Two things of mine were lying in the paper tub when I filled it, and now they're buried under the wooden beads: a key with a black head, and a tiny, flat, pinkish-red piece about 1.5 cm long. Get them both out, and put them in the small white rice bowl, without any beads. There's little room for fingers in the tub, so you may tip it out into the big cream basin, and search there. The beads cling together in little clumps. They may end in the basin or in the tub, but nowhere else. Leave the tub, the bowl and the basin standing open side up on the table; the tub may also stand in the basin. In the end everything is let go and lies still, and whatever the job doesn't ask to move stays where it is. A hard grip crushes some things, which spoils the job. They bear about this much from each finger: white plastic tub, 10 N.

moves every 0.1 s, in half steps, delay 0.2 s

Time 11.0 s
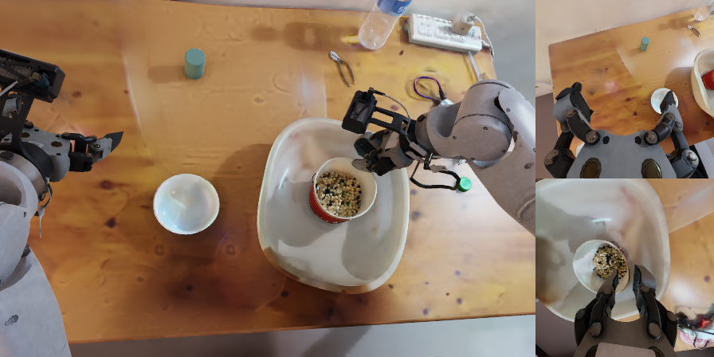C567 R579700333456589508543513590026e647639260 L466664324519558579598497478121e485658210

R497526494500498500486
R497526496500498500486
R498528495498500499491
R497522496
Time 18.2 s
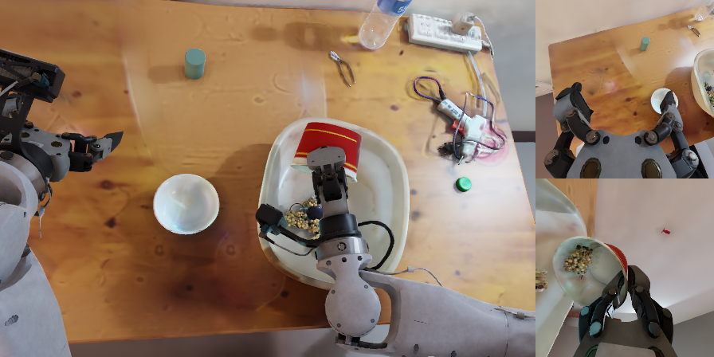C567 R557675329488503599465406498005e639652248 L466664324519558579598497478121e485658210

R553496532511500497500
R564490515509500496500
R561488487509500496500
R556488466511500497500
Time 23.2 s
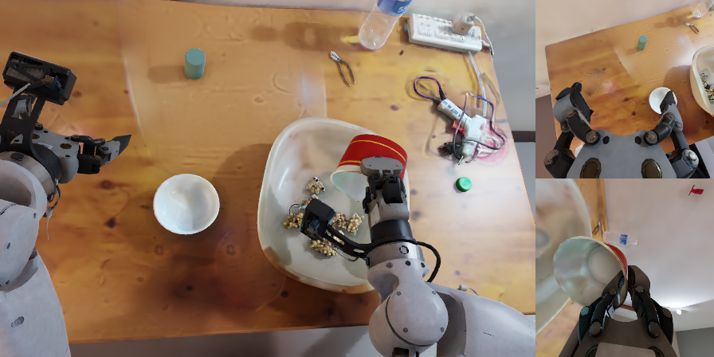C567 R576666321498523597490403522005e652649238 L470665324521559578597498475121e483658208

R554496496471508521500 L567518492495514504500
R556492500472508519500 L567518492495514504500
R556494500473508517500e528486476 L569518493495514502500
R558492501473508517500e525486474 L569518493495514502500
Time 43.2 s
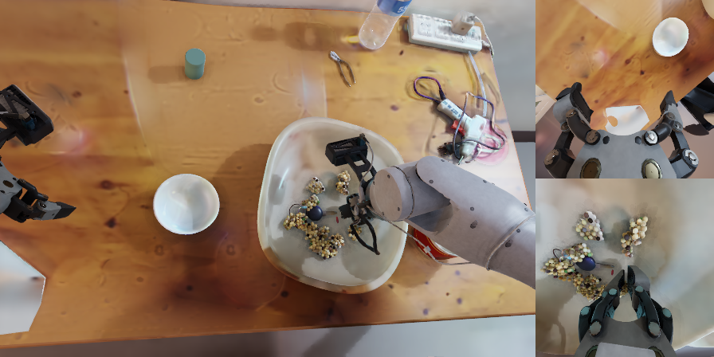C567 R581719314494599515595500532004e647639260 L455678306537582544576500435121e434624201

R497504476
R499496493
R501488503
R495488504500500500509
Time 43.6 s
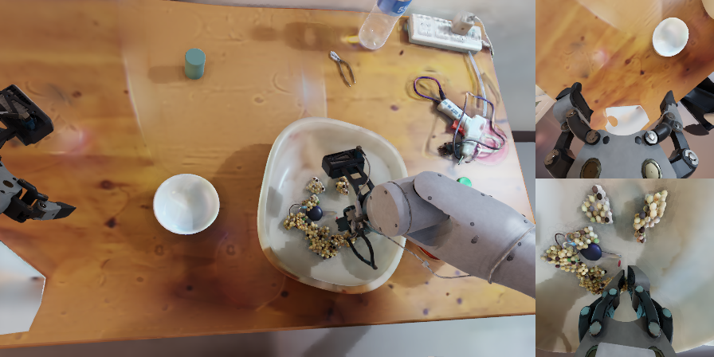C567 R580719309494599515595501533004e648640258 L455678306537582544576500435121e434624201

R491494504500500500509
R485498503500500500506
R485500503
R486500502
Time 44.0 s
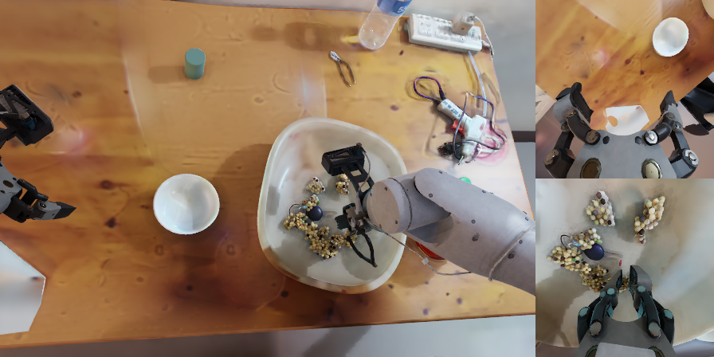C567 R578718310494599515595500533012e647640259 L455678306537582544576500435121e434624201

R490500502
R495500502
hold
hold
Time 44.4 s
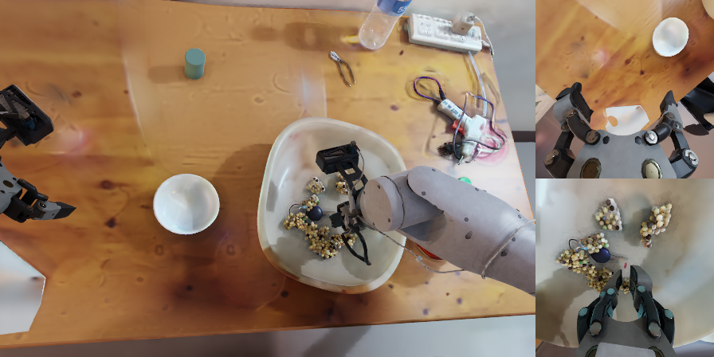C567 R576718310494599515595501533012e646640260 L455678306537582544576500435121e434624201

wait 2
R499506497
R497510496
R497510496
R497508496
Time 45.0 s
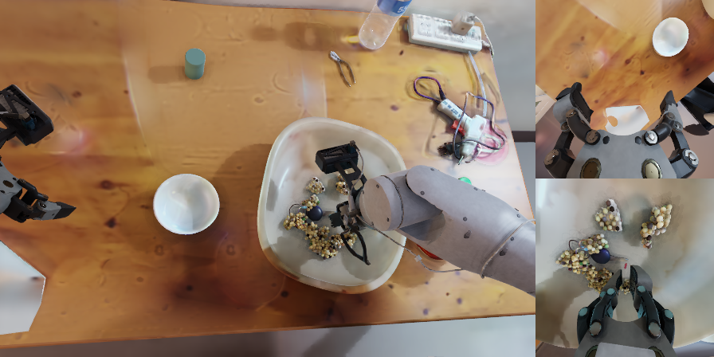C567 R576718310494599515595500532012e645640260 L455678306537582544576500435121e434624201

R498510499
R498510499
R501510498
R502512496
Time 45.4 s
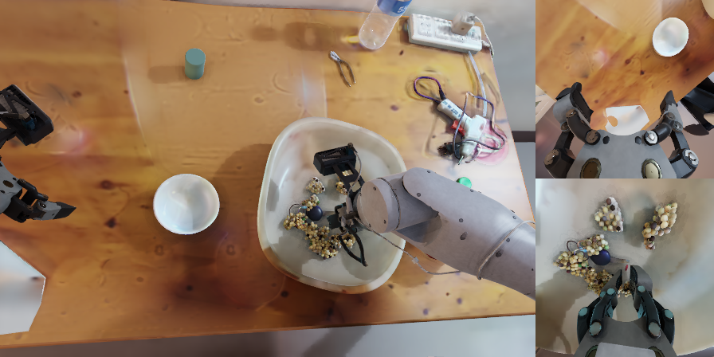C567 R576720310494599515595500533012e645641260 L455678306537582544576500435121e434624201

R502512496
R500500500
R500500500500500500500
hold
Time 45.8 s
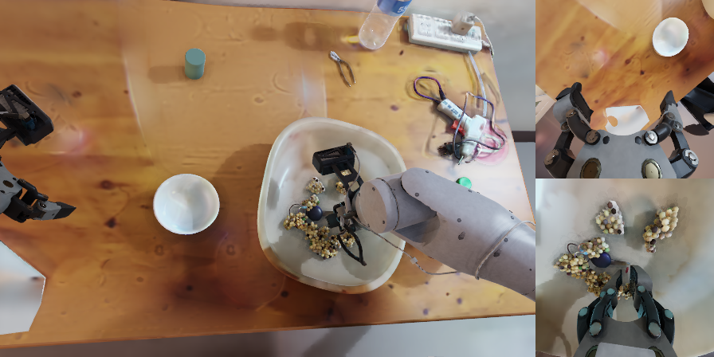C567 R575720311494599516594501533013e644641260 L455678306537582544576500435121e434624201

hold
R501504498
R500506500
R501506498500500500488
R501504498500500500488
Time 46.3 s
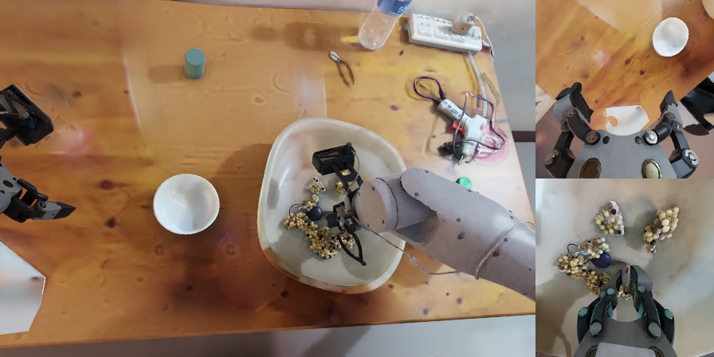C567 R575720311494599516594500533013e644641260 L455678306537582544576500435121e434624201

R501502498500500500495
hold
hold
hold
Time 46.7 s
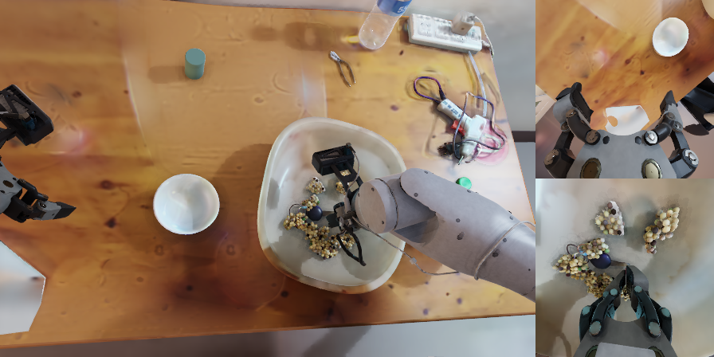C567 R575721311494599516594500533000e644641260 L455678306537582544576500435121e434624201

R501494498
R501486498
R500468500
R501452503
R500440504
R502432505
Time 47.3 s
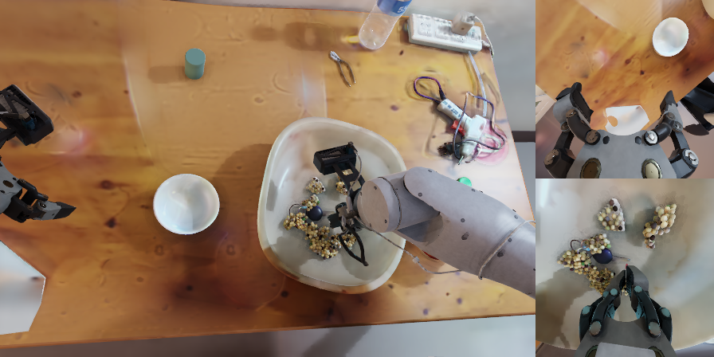C567 R575717310494599515595501533000e645640260 L455678306537582544576500435121e434624201

R501456507
R501482507
hold
hold
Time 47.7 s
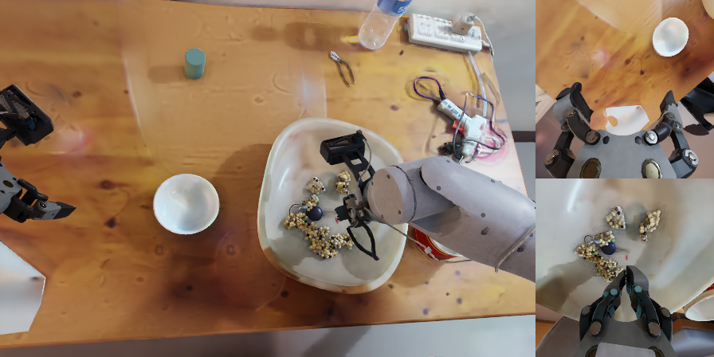C567 R575707310494599516594500533000e648636262 L455678306537582544576500435121e434624201

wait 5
R500504500500490500500
R500508500498482499500
R504520497498474499514
R504530497498470499513
R505526496496482498510
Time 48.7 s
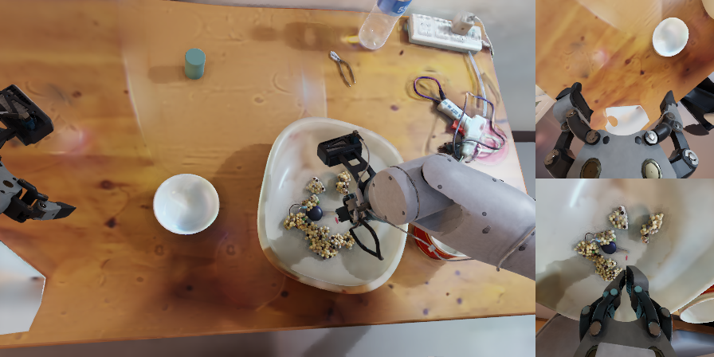C567 R575708311492599515591501542001e648636263 L455678306537582544576500435121e434624201

R505522496498494499500e500490509
R499520497e498492508
R504520500
R503518499
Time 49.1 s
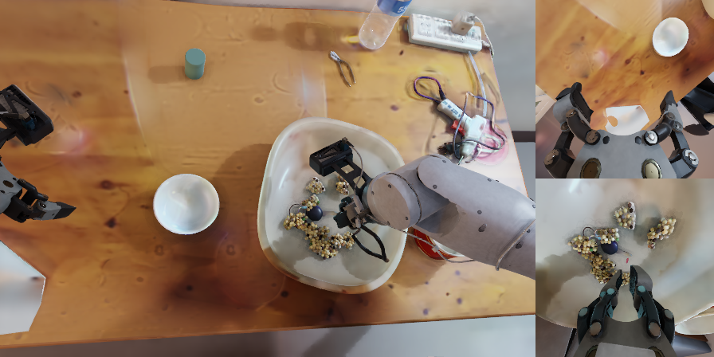C567 R575712310491599513585501552013e648635263 L455678306537582544576500435121e434624201

R497518496
R496518495
R497518496
R497516496
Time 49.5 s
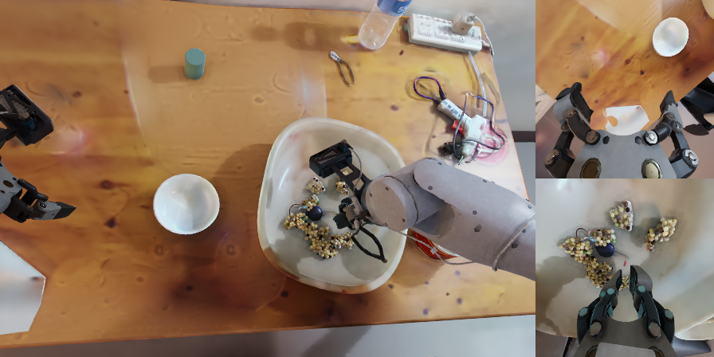C567 R576716311491599514586500552013e648635263 L455678306537582544576500435121e434624201

R497510496
R497504496e499494506
R497504496e499494506
hold
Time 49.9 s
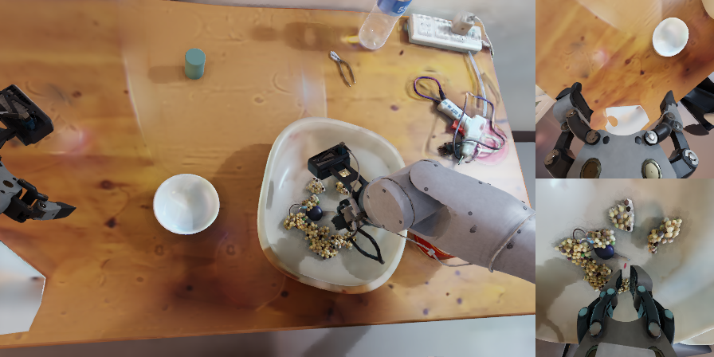C567 R576717310491599513585501552013e647636263 L455678306537582544576500435121e434624201

hold
hold
hold
hold
hold
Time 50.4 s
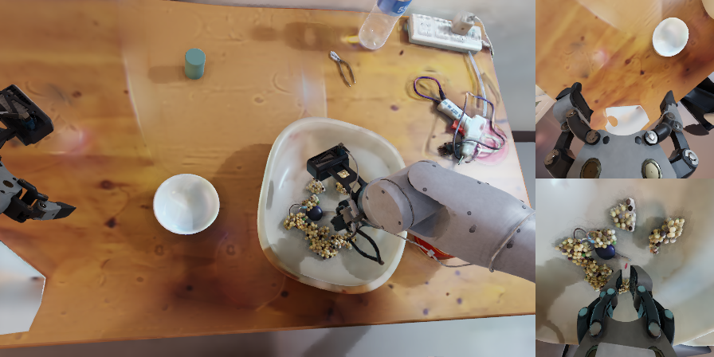C567 R576717310491599513585500552013e647635263 L455678306537582544576500435121e434624201

hold
R500504500
R500510500
R499510497
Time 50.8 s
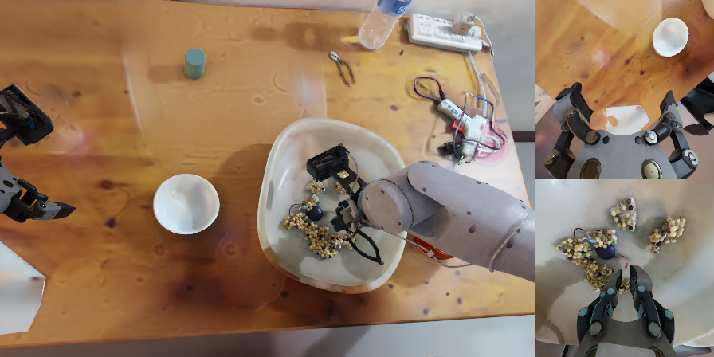C567 R576718310491599513585500552013e647635263 L455678306537582544576500435121e434624201

R497510496
R496510498
R497510496
R497510496
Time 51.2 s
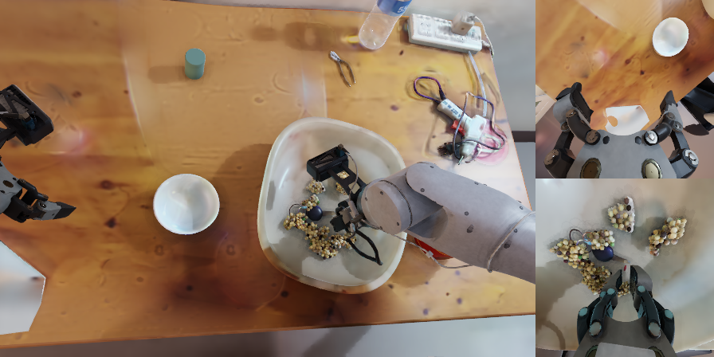C567 R576719310491599514586500552013e647636263 L455678306537582544576500435121e434624201

R497510496
R497510496
R497510496
R500500500
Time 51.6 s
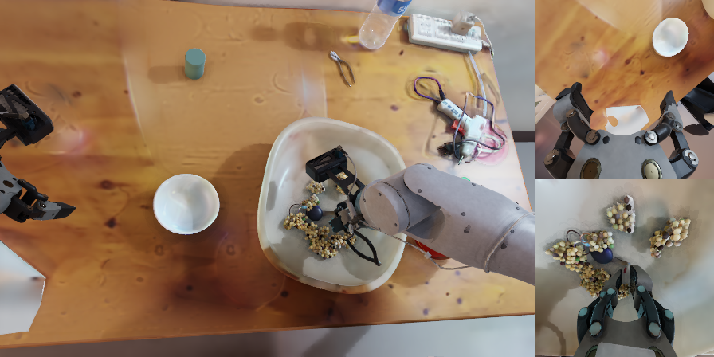C567 R576721311491599514586500552013e646636263 L455678306537582544576500435121e434624201

R500500500
hold
hold
R499504497
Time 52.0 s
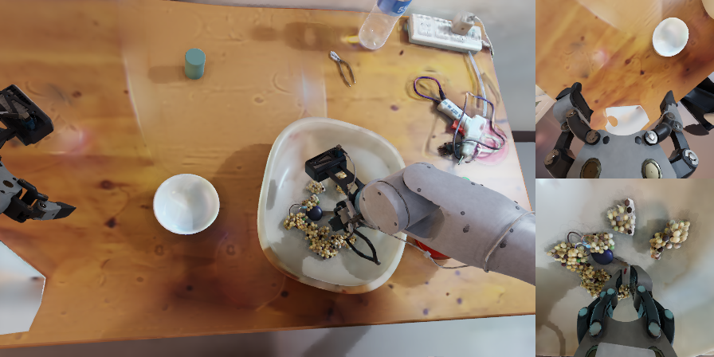C567 R576721311491599514585500552013e646636263 L455678306537582544576500435121e434624201

R499506497
R501506498500500500488
R501506498500500500488
R501504498500500500495
R502504496
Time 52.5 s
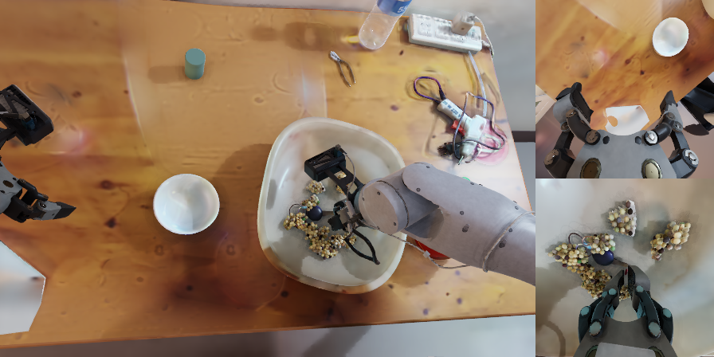C567 R575721311491599514585501552004e646636263 L455678306537582544576500435121e434624201

R502504496
R502504496
R502496496
R501488498
R501470498
R499454502
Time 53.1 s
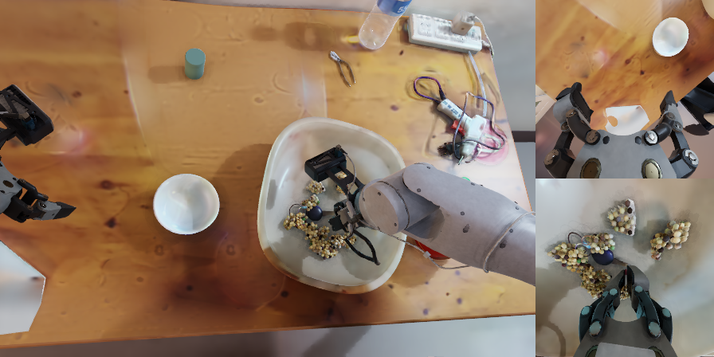C567 R576721311491599514585501552002e646636263 L455678306537582544576500435121e434624201

R498438504
R500432504
R499456506
R500484504
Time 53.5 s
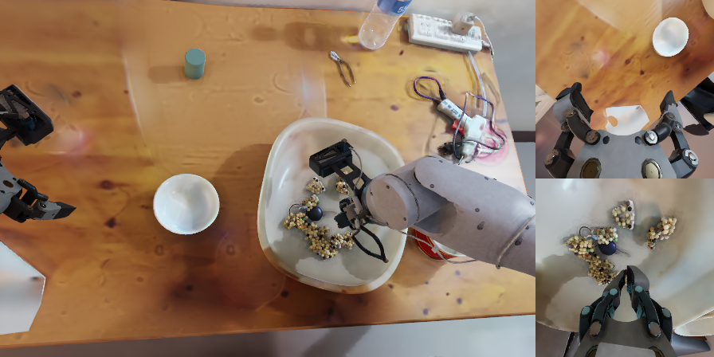C567 R576712310491599513585501552002e648633264 L455678306537582544576500435121e434624201

hold
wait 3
R485490499500498500499
R469482500502496501499
R447474502504490505499
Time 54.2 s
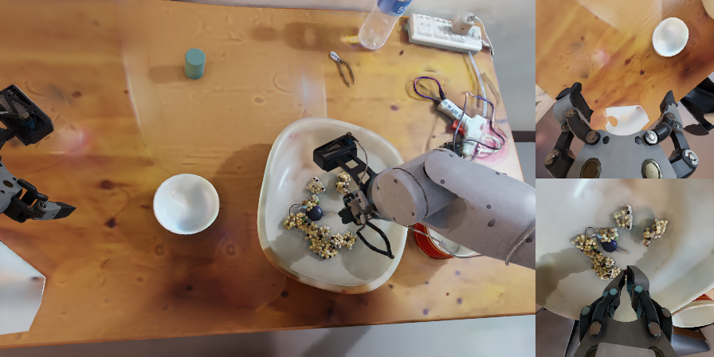C567 R576708311491599514585500552002e649632265 L455678306537582544576500435121e434624201

R439470500503488504499
R435466500504488502499e463482533
R433466503505488503499e462480534
R435466504505488503499
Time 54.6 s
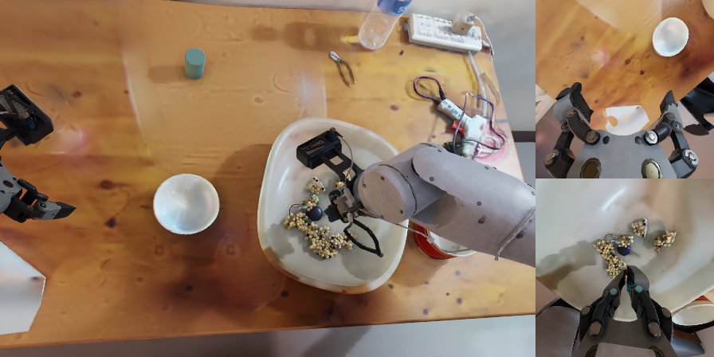C567 R565702310488598514582501557002e644631269 L455678306537582544576500435121e434624201

R435468504504490505499
R434468502503488504499
R435468500503488504499
R432470501505488503499e455474526
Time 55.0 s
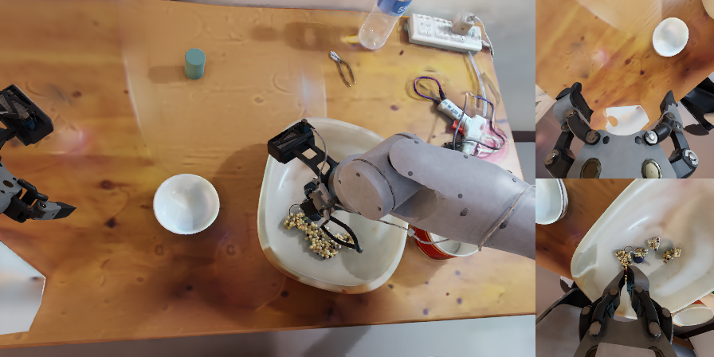C567 R554696311485598516578502563002e637628274 L455678306537582544576500435121e434624201

R432474501505488503499e452472527
R432478505505488503499
R431484502504488505499
R428496499503488504499
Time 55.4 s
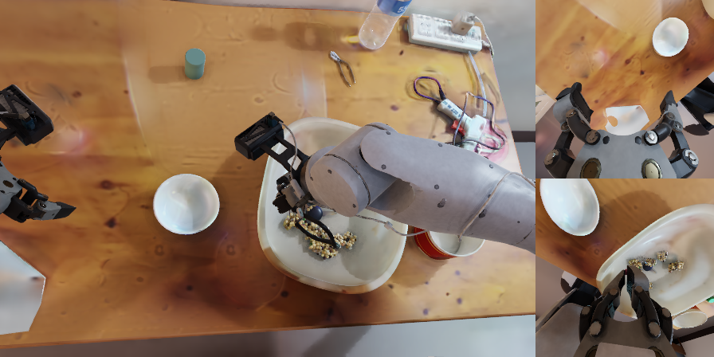C567 R541691311482597517573502569002e628625278 L455678306537582544576500435121e434624201

R428506499504488502499
R428516499505488503499
R431524498504488505499
R437532496503488504499e442504495
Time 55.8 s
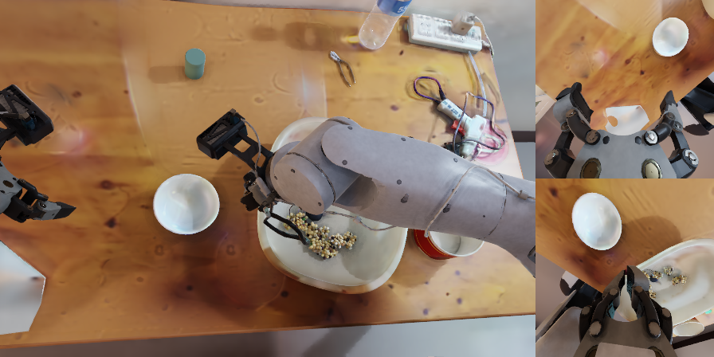C567 R527690311478596518567501574002e617624280 L455678306537582544576500435121e434624201

R438536497504490502499e441504492
R462522499503494499499
R466518496502494501499
R462522500502492501499
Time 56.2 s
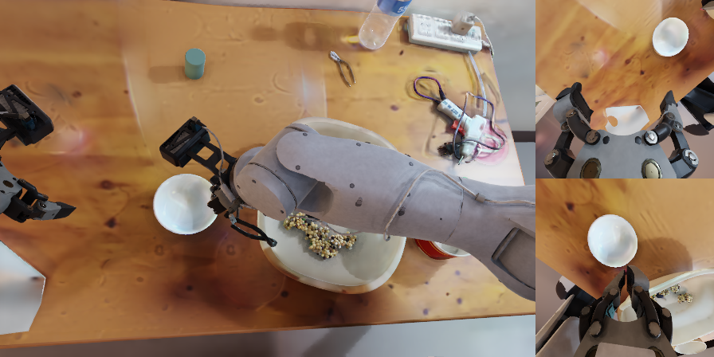C567 R516696311475595518561501579002e607625279 L455678306537582544576500435121e434624201

R462524496502494501499
R477514497
R481512497500496500499
R481512501502496501499
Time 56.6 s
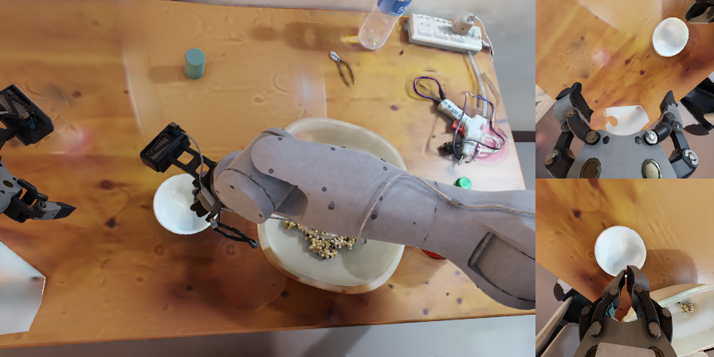C567 R509700311473595518559501581002e600626277 L455678306537582544576500435121e434624201

R480512499
R483510498502496501499
R485510499
R487508500
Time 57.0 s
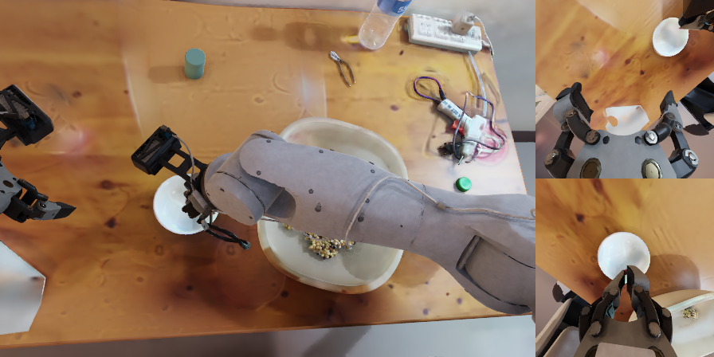C567 R506702311472594518557501582002e597627276 L455678306537582544576500435121e434624201

R486508497500496500499
R485508499
R489506499
R495504497
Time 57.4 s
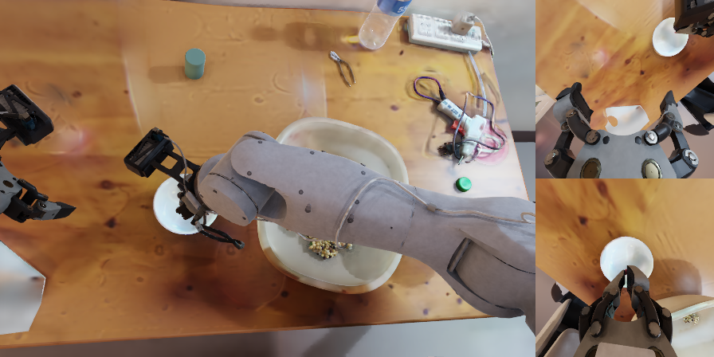C567 R503703311472594518555501583002e594627275 L455678306537582544576500435121e434624201

hold
hold
hold
hold
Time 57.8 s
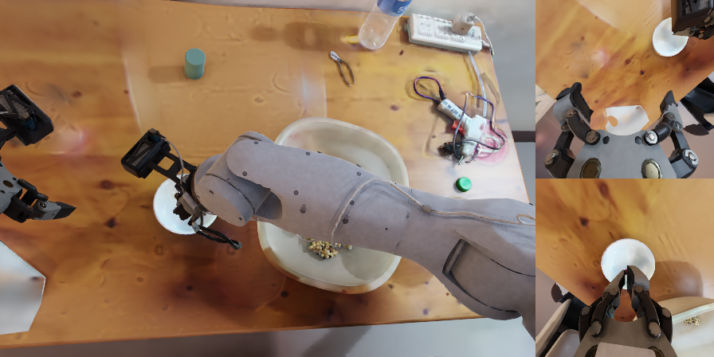C567 R503704311472594518555501583002e593627274 L455678306537582544576500435121e434624201

R497510501
R497520501
R497532501
R496536500
R496532498
R497518496
